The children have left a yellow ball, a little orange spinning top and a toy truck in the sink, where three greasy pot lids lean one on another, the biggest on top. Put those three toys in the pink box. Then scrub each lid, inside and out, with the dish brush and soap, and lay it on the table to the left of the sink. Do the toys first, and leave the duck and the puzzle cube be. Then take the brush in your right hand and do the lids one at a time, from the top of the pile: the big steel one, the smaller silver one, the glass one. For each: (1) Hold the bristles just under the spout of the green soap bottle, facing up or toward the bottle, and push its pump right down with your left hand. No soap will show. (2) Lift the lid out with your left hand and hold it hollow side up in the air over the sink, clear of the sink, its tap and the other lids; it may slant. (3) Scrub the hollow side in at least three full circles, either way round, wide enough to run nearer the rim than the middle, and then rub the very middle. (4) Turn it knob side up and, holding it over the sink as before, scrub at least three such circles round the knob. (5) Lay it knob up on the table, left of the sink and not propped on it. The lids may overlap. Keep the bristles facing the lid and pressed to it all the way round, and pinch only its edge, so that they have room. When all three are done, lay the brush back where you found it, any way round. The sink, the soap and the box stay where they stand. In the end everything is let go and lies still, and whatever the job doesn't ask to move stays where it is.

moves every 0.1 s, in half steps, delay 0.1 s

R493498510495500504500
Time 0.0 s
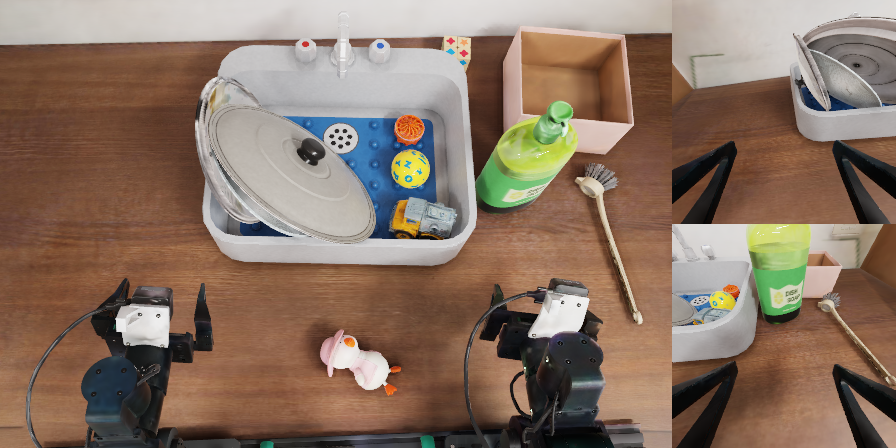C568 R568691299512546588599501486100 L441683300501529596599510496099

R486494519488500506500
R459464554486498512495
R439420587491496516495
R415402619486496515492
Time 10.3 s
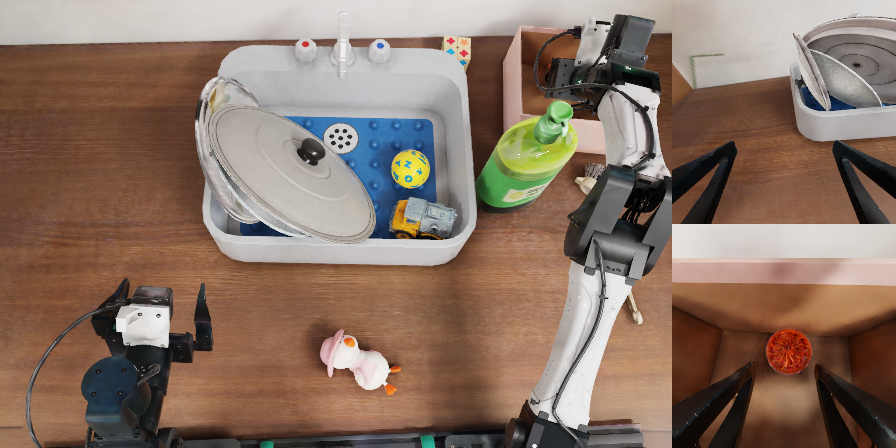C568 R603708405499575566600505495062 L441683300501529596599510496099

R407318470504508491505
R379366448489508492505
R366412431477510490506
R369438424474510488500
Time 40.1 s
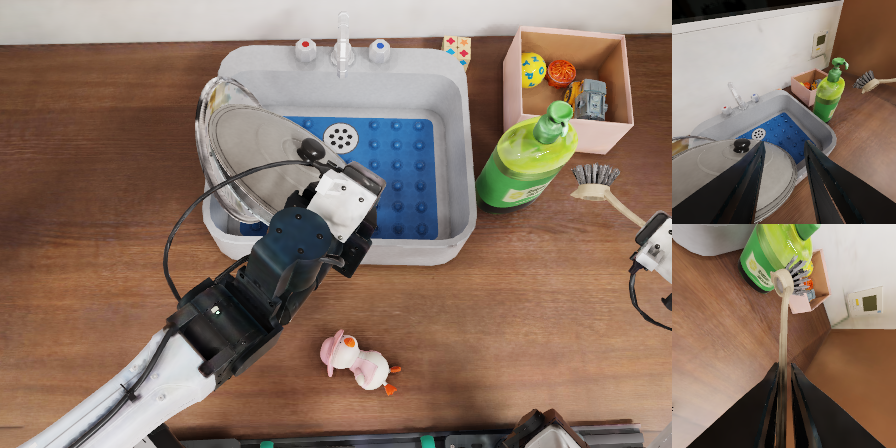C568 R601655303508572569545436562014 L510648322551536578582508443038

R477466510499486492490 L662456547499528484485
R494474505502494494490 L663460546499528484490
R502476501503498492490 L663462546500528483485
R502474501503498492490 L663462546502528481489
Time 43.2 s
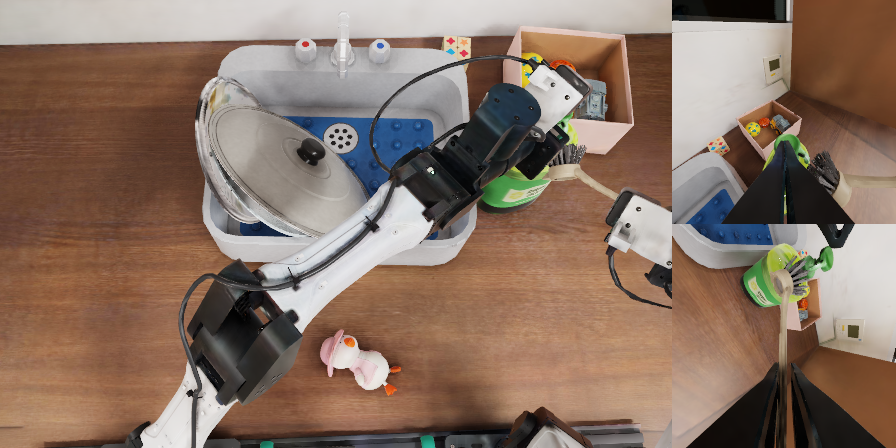C568 R593650311503571570531432567014 L572650349574527561564499423000

R505506504497504500490 L502592494496500505500
R505506504 L498606493494500508500
R503506502 L496612492489500514500
R502508501496504502490 L494612491487500518500
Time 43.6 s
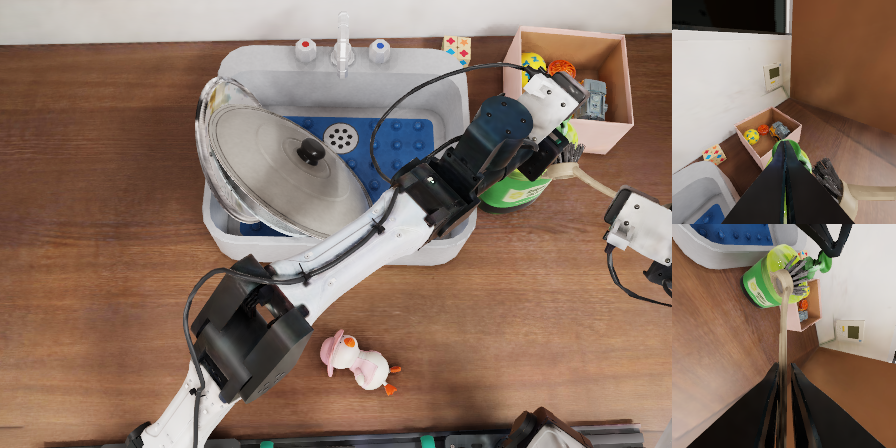C568 R593650312503571570531432567014 L573651350576519562564499423000

R502506501 L494606491487500518500
R502506501 L494606491486500519500
L496604489486500519500
L494602491486500519500
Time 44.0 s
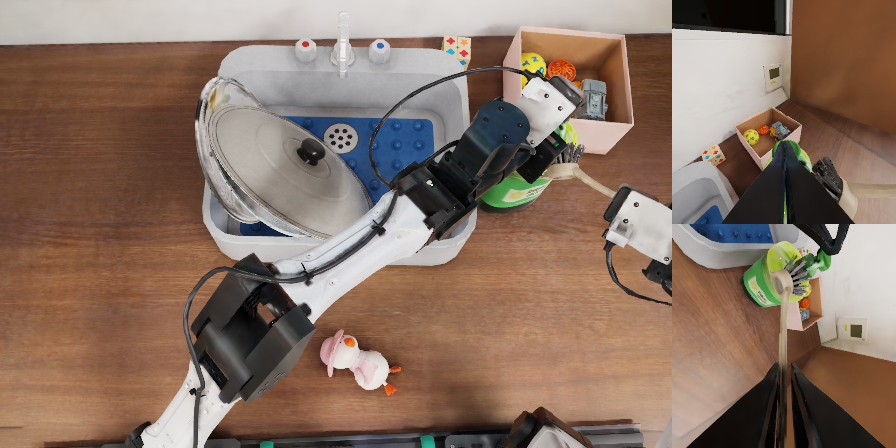C568 R594651312503572569533434567014 L573652350576518563564499423000

L494572491488500516500
L494538491490500513500
R501498498501500498490 L492488487493500510500
R501496498 L489444484495500506500
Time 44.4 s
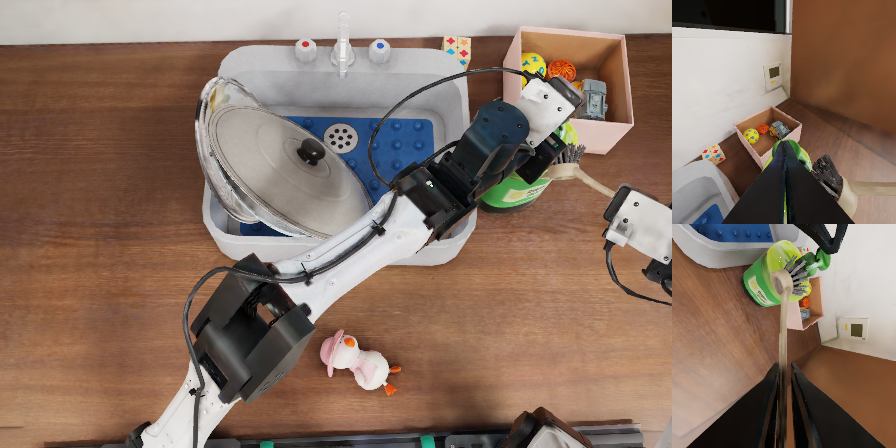C568 R594651312504572569533434567014 L573652350576519562564499423000

R504490485502498497490 L472438481492492501514
R506484472506496495490 L457444477486484499506
R494472458505506516490 L418452463478468483500
R476460452503516535490 L382448451471452468500
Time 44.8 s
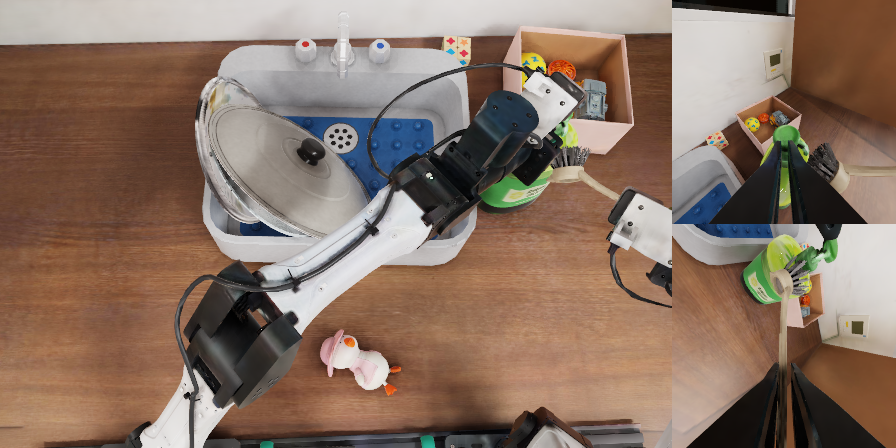C568 R595651309505573568535435567014 L569653347572531562566496425005

R443436467501534568490 L349450438469440454509
R422408484501552588490 L332448433472432444509
R411398498496570605490 L327456427475432441510
R408400506492582614490 L327468427475432441506
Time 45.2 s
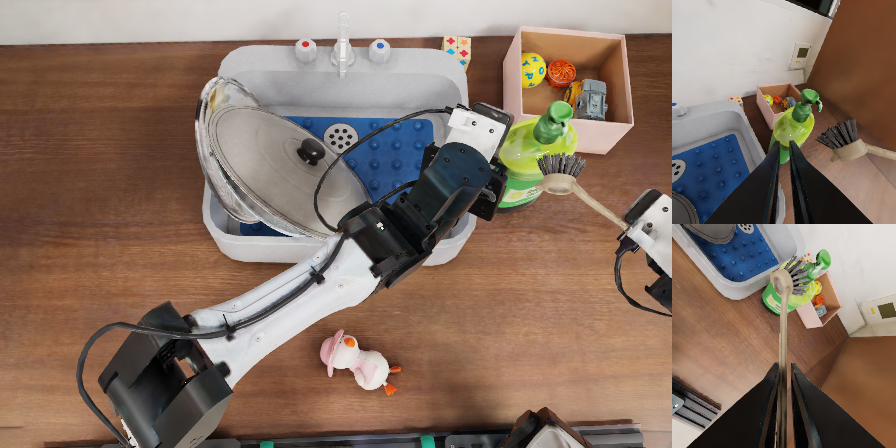C568 R586645302491577563566457562014 L548654336559534574581474448012

R409402514488590616490 L330478427477434440509
R412404516485594616490 L333480426480434437507
R415404523480596616490 L334488427484436435509
R418406526478596616490 L335496430485436436506
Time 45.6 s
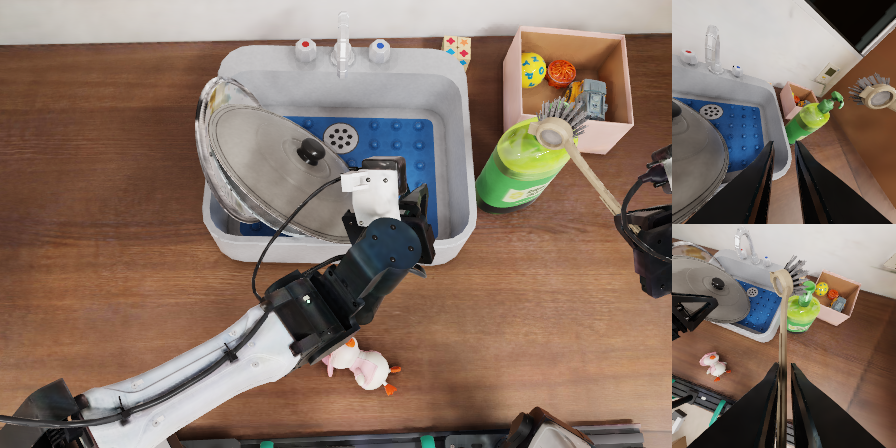C568 R572631304477574563596506528014 L522655322542533584583448479024

R423406529476594615490 L332514433484438438509
R427406530477594613490 L333526439486440439506
R429402534476592612490 L343532452491444443507
R433402532473590612490 L356534461491448448505
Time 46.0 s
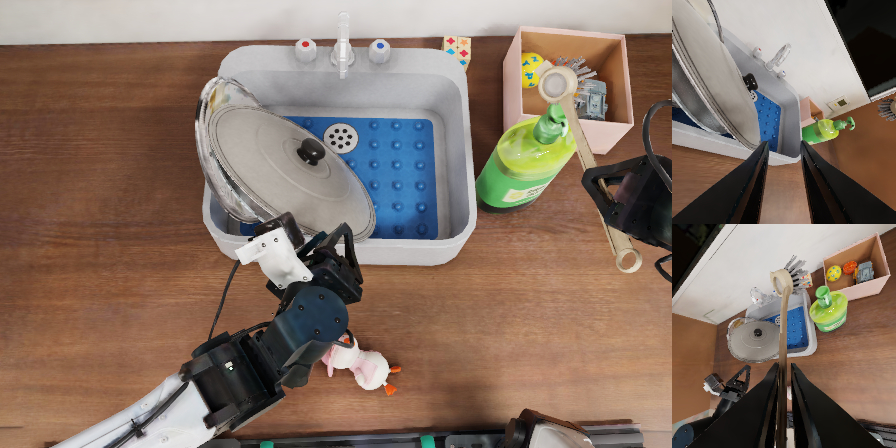C568 R559618310467567567581556484014 L497661310526533591569428507034

R442404534473590612490 L392522476497464465505
R446404535473590612490 L426508489501476478500
R456410532478578602490 L456498499504484488500
R465418529485568589490 L469500501504488495500
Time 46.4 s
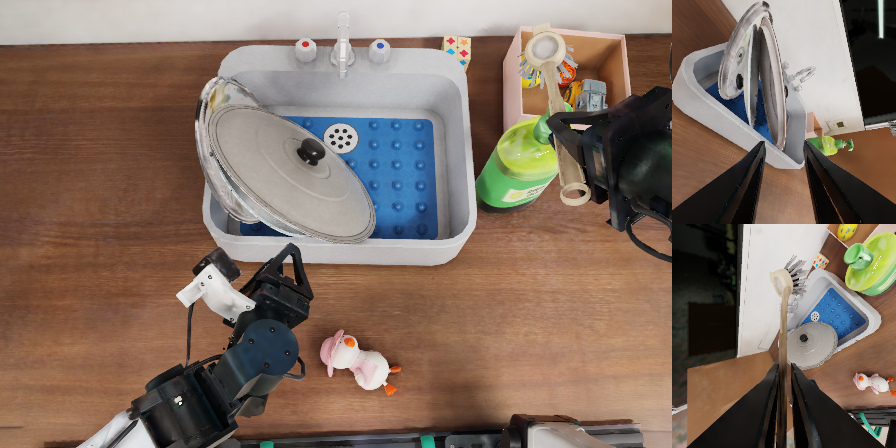C568 R546604317461556573530583453014 L483664305518533593555418519039

R479438514495542554490 L487496500502494497500
R486454499505518524490 L500490500502500497500
R498466496509508504490 L499488502
R505470496511504498490 L499488502
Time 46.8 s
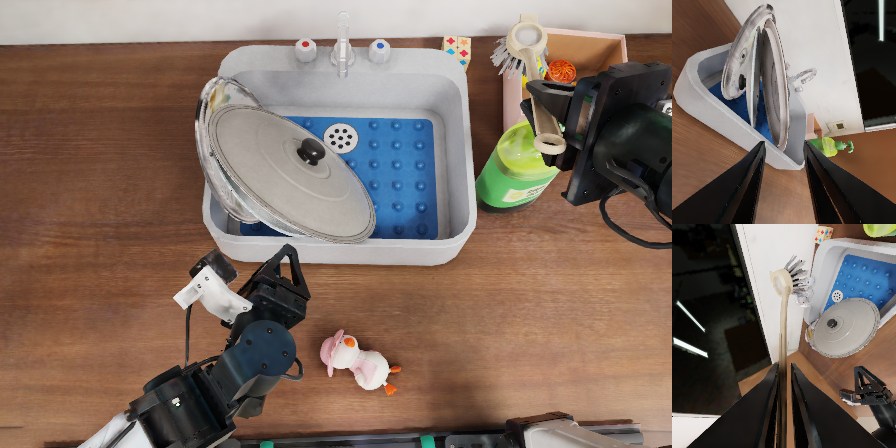C568 R540597319460550577498583445014 L482665305517534592554418520039

R510472497511504498490 L496486502
R510478497510504497490 L496486502504498495500
R508480496510504497490 L496484502504498495500
R510480497510504497490 L496484502504498495500
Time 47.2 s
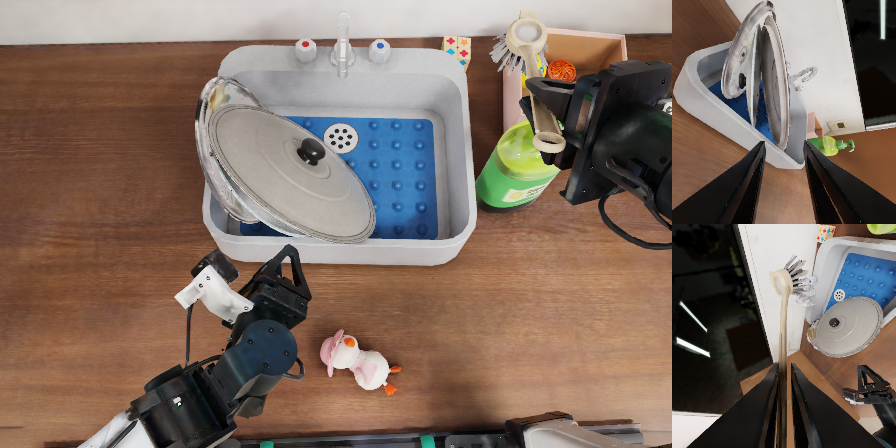C568 R539596319460549578497584446014 L482665305518534592554418520039

R507480498508502496490 L496484502504498495500
R504484495507500498490 L496484502
R502492497 L497486500
R500504500 L499490502
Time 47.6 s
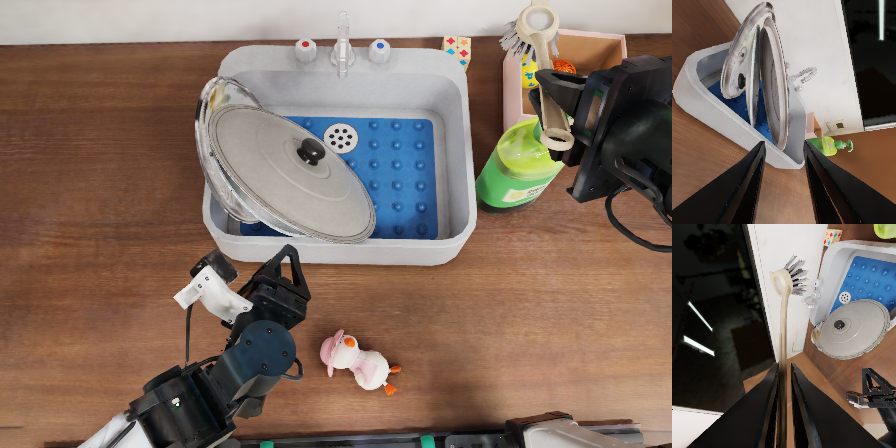C568 R540593319462546580497586449014 L482665305518534592554418519039

R500504500 L499492502
R500504500 L499492502
R500504500 L499492502
R500504500 L499494502
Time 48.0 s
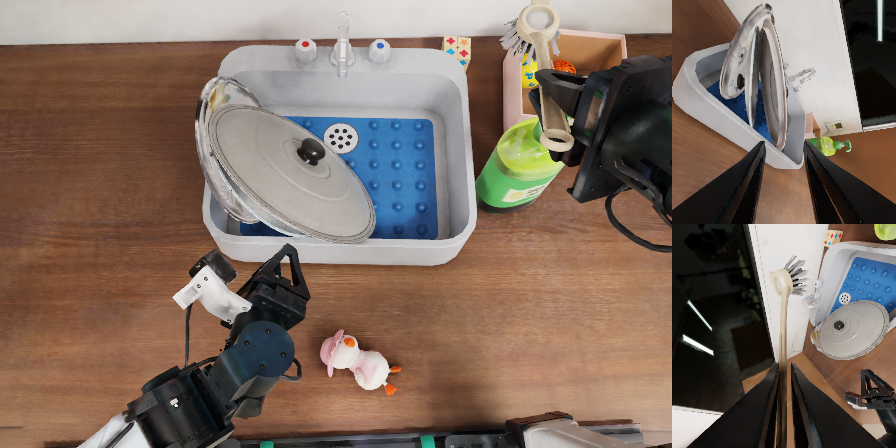C568 R540593319462546580498586450014 L482664305518533593553417519039

hold
R500504500
R500504500
hold
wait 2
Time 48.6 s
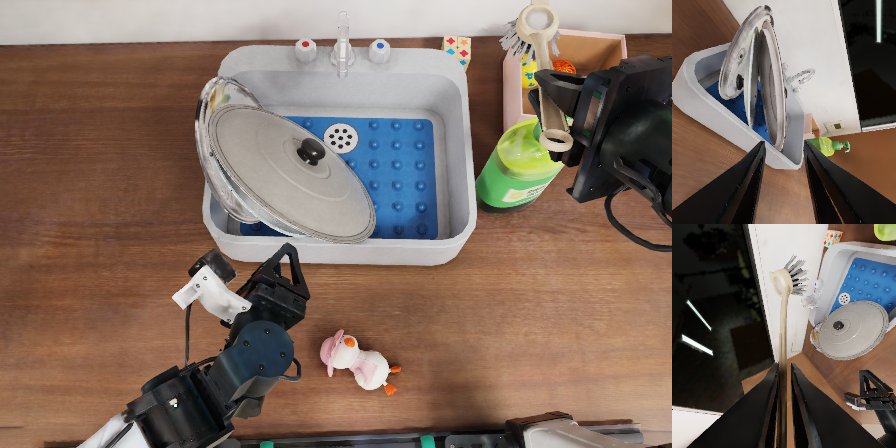C568 R540593319462546580498586449014 L482663305518533593553417519039

hold
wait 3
L506510509499504504500
L514520518496508509500
L523530535494512511495
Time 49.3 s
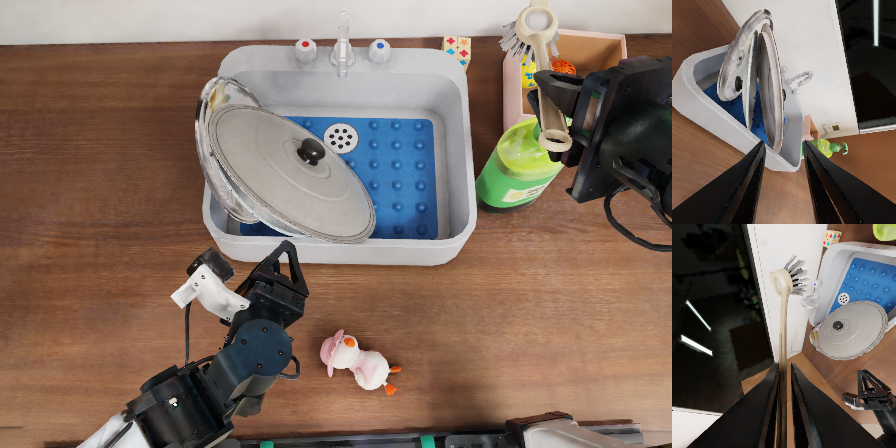C568 R540594319462546580498586449014 L482663306518532593551416519039

L533534550494516511495
L532528557496514509500
L529520555498512506500
L525510546499510504500
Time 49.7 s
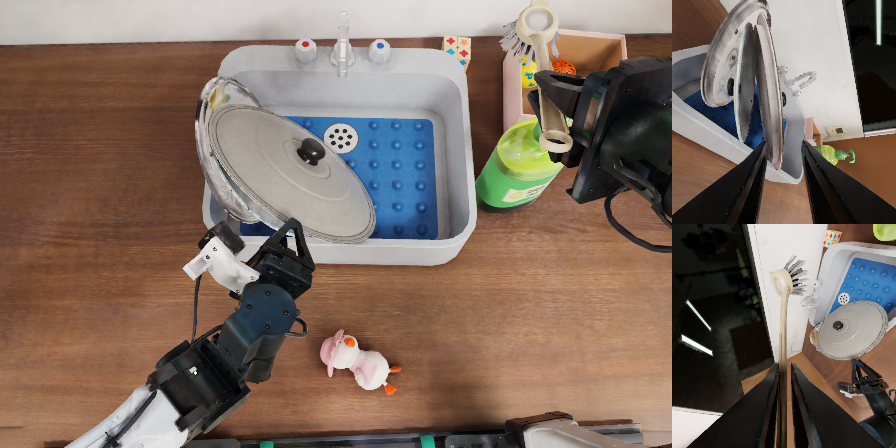C568 R540593319462546580498586449014 L484665316517532593552417519035

L521508538499508504500
L516510525499506504500
L512514514499504504500
L511514506498506506465
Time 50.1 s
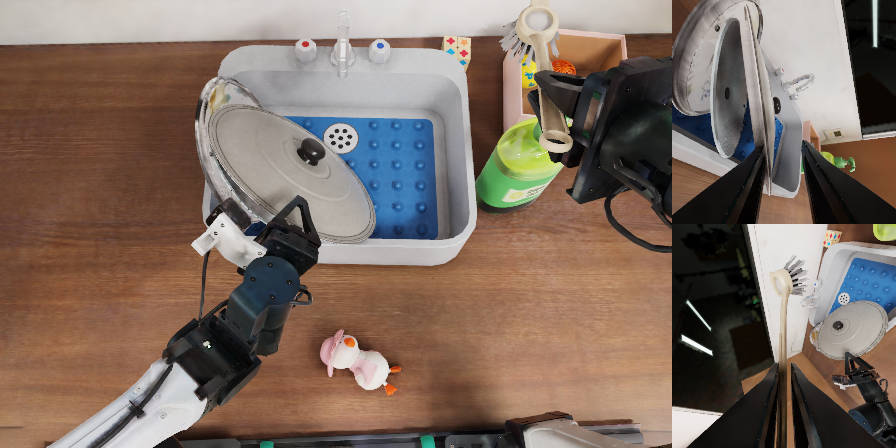C568 R540593319462546580498586449014 L486665322517530594551416518035

L509514502498506506465
L507510500499506504488
L507508500498506503500
L508508499498506503495
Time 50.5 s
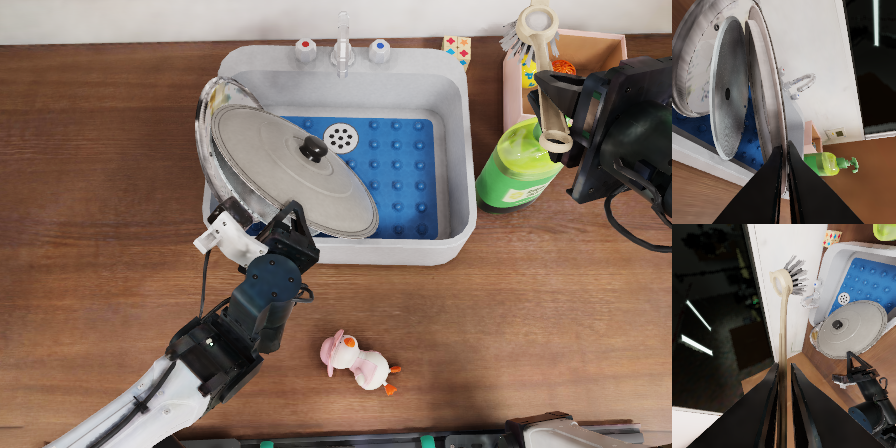C568 R540593319462546580498586449014 L486666323517531594552417518005

L508508499499506502495
L508496499
L506486499
L508456499501504498495
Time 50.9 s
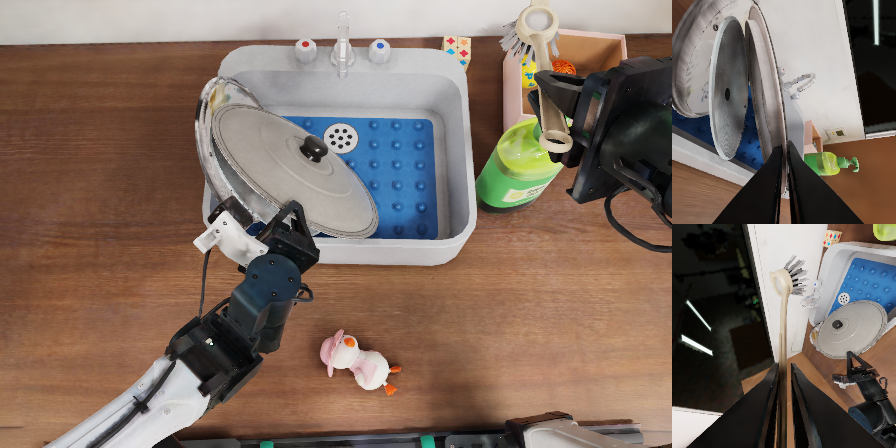C568 R540593319462546580498586449014 L486666323517531594553417518005

L513426500505502496495
L510402497512512507495
L506380495521520518495
L503368490536542545495
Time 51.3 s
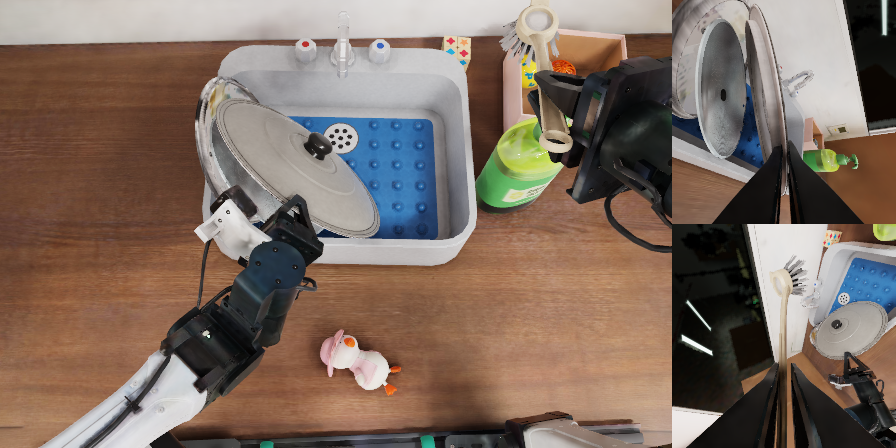C568 R540593319462546580498586449014 L487661323520534592557420518005

L496368485548560566495
L492364474556578582495
L498358466560594590495
L502350464555604587495
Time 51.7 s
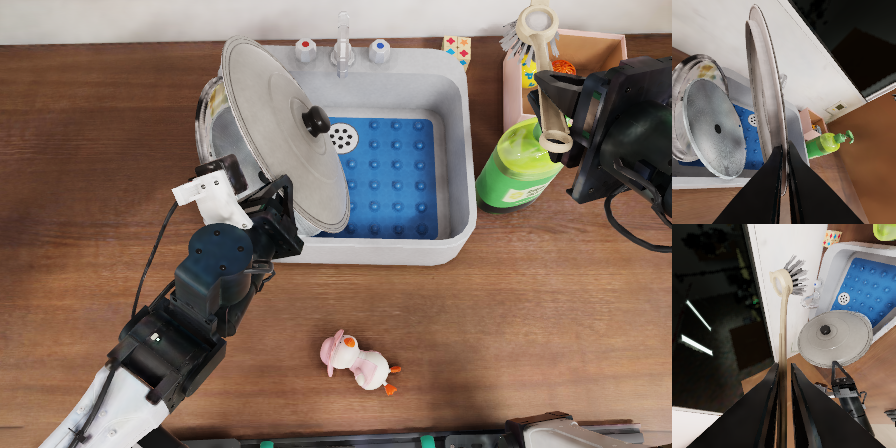C568 R540593319462546580498586449014 L484647323531529590577436494005

L508346463550608580495
L508364466554604578495
L505388471560598580495
L503432480570590583495
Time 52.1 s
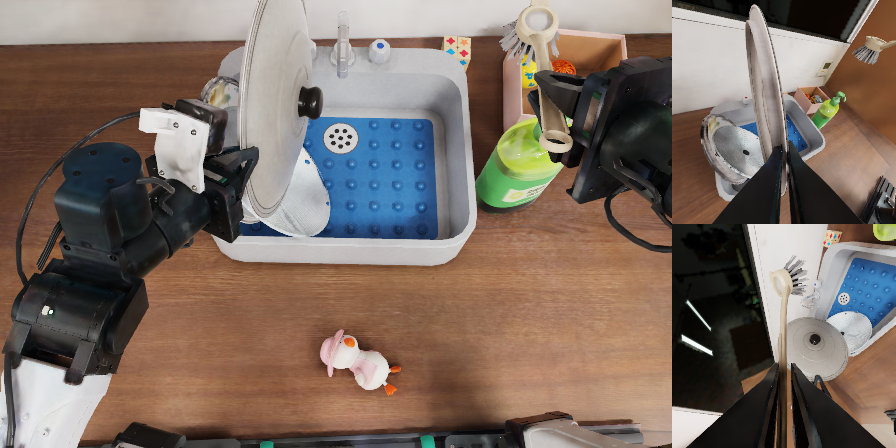C568 R540593319462546580498586449014 L477628322556538573583480447005

L504460491580582586495
L509496502588578586495
L510522507588574586495
L513534512590570583495
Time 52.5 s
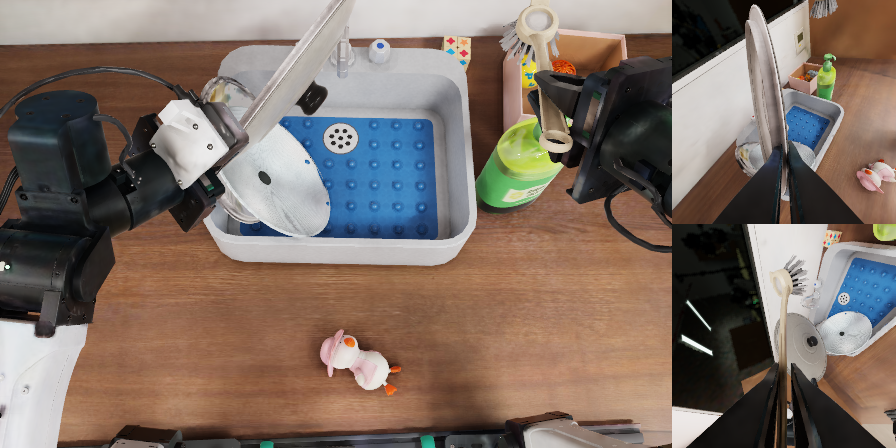C568 R540593319462546580498586449014 L475625323564543564560524424005

L515542514593568583495
L518556513592566580495
L518564513592566580495
R490520513494490501490 L516564512584560568495
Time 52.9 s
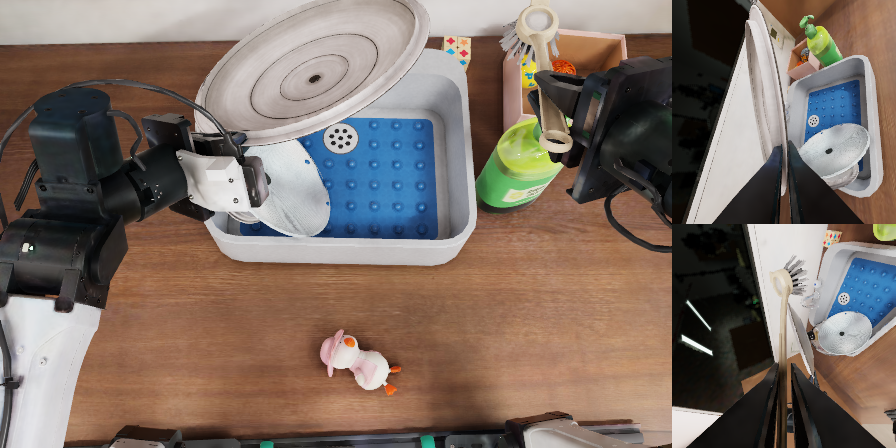C568 R540593319462546580498586449014 L475632328566541563509579439005

R479540524490480500490 L516560509575554559495
R453556542488458503490 L512544504548536536495
R431562555488438509490 L510532500525522516495
R424560568490432510490 L509516494509512504495
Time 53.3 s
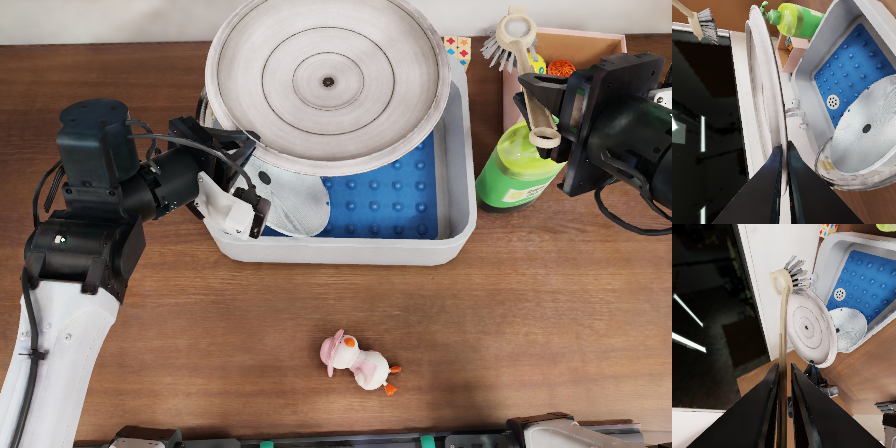C568 R538599323454550574502584445014 L475640332567539563474592471005

R424552568493430510490 L509510492503508500495
R445542553492452507490 L510504487500506497495
R464528541495474504490 L509500484498504496495
R482504514499488502490 L509500484498504496495
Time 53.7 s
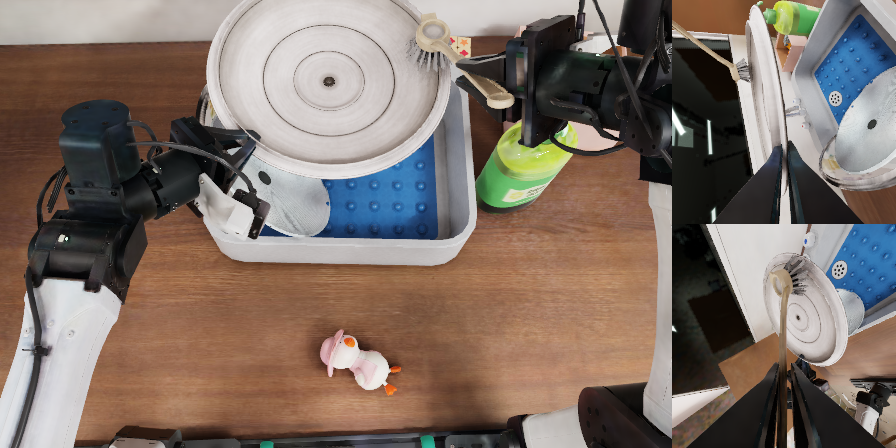C568 R529611335436554554514578439014 L475641333568538563471592475005

R489486502504492501490 L509500484498504496495
R491484498506494502490 L509500484498504496495
R490488500503494502490 L509500484498504496495
R490492500503494502490 L509500484498504496495
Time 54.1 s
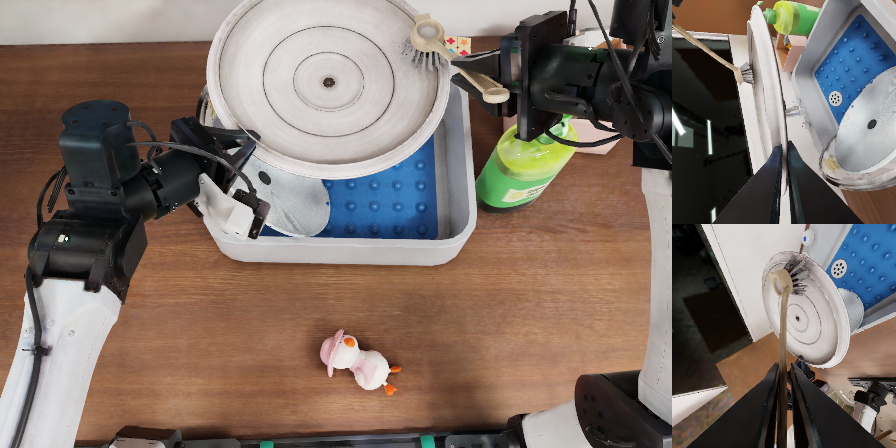C568 R528612337435555552516577438014 L475641333567538563471592475005

R490492500503494502490 L509500484498504496495
R492494501 L508496486
R493494500 L506492489
R494498501 L503492492
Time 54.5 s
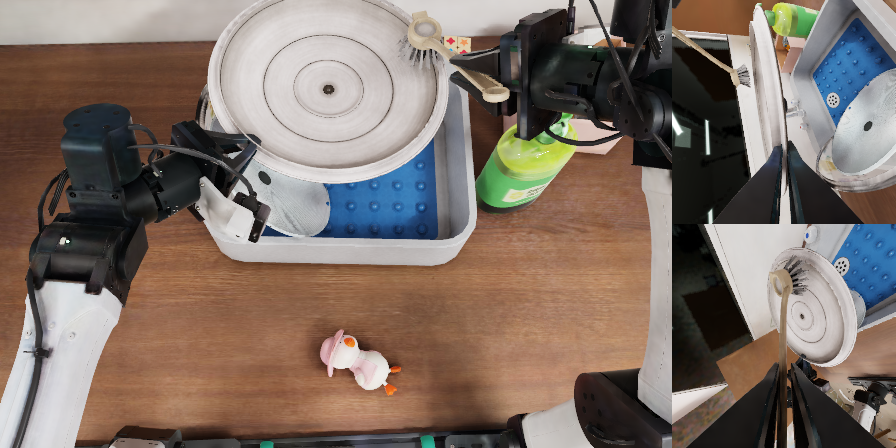C568 R527612337433554552516578439014 L475642332568539563472592473005

L504496495
hold
hold
hold
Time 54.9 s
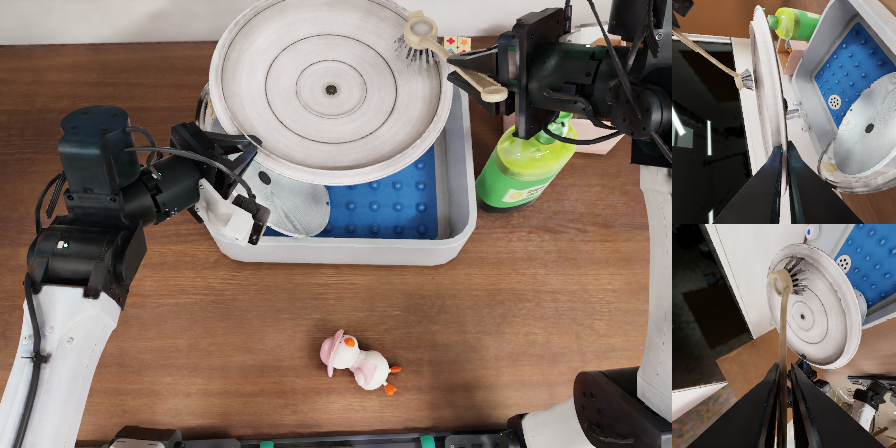C568 R527611337433553551516578440014 L476641331569537562473593474005

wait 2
R479534514498506499490
R457568530496512499490
R441598538489514504490
R443598545487514510490
R417576547487518518490
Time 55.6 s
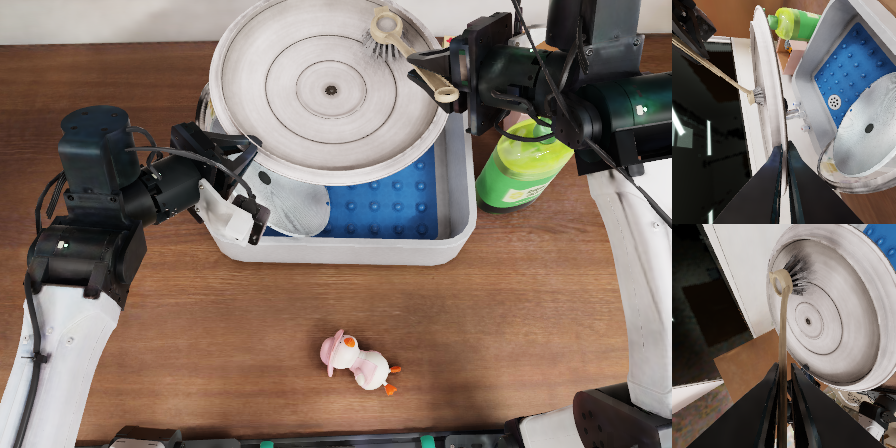C568 R516620344430549552515582444014 L476641331569538562473593474005

R387568547482522521490 L502494501
R371538505479522522490 L503492500
R376518472479522522490 L502492501
R410508417476518515490 L503492500
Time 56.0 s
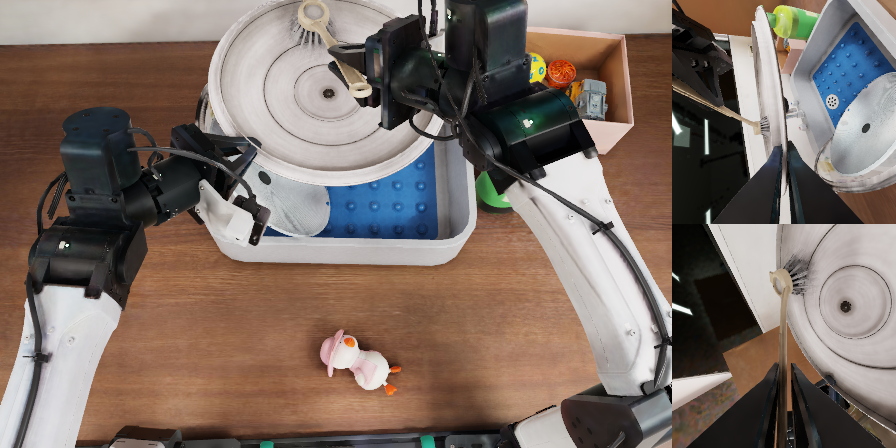C568 R497622348426539555506585448014 L475642331568539562473592472006

R440504384476514509490 L503492500
R485502354476508502490 L503490500506504499495
R515506341479502494490 L503490500506504499495
R565512358478500489490 L502490501
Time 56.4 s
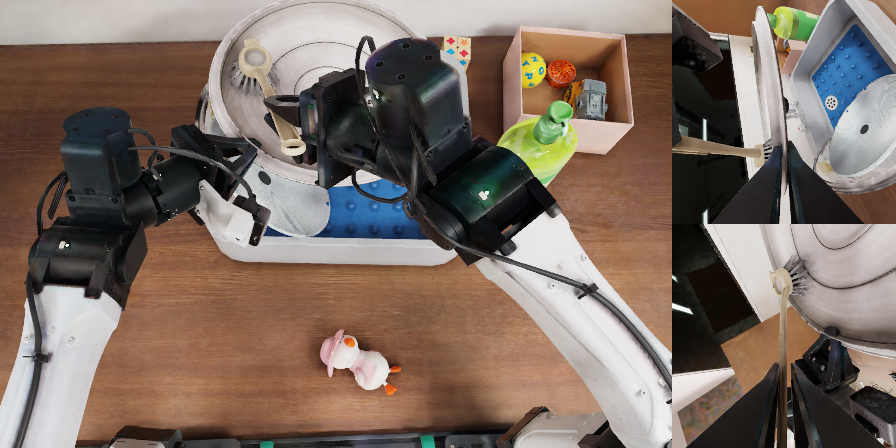C568 R481618326423538551502582442014 L476642331569538562474592472006

R590516378477498488490 L499494502
R618510416482496487490 L498496503
R630504441485492486490 L496496505
R632522495493488482490 L495498504
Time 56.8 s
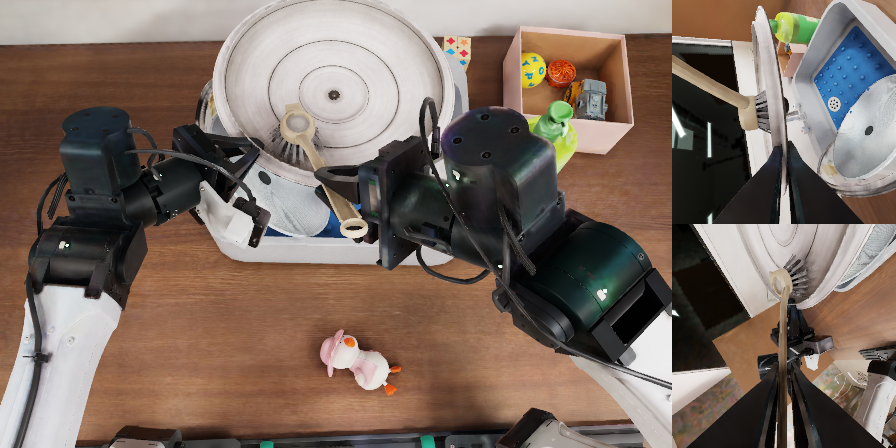C568 R497615306425546547508577437014 L476641331570537561473593475006

R623534533500482480490 L495498504
R607548581506488479490 L495498504
R591550612512492481490 L498498503
R555554639511502488490
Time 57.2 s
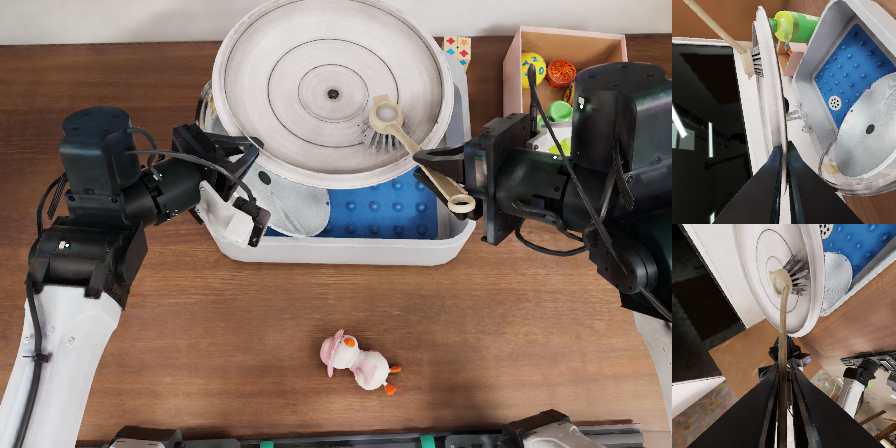C568 R519618315429553547515576437014 L476641331570537561472593475006

R529554655508510493490
R467546646502514504490
R429542634496520512490
R390530592491522518490 L501496498
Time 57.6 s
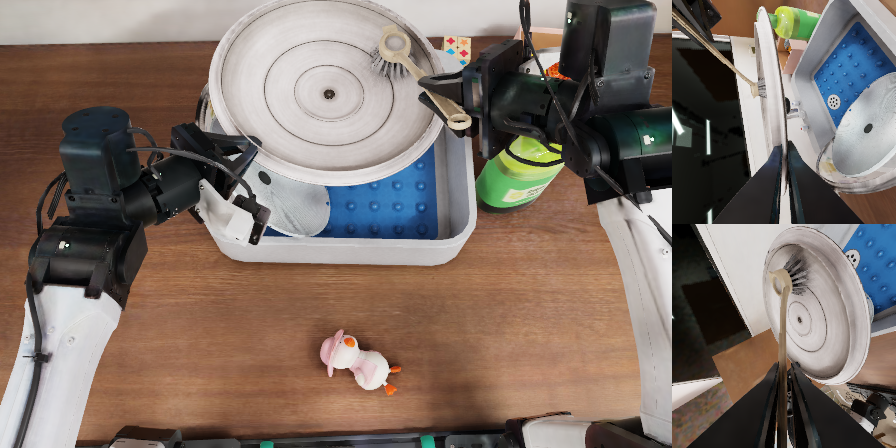C568 R519623341430548553515582446014 L476641331569538562473593473006

R371524561486524522490 L501496498
R374514505480524523490 L504496498
R381510465476522522490 L504498498
R411508415474518515490
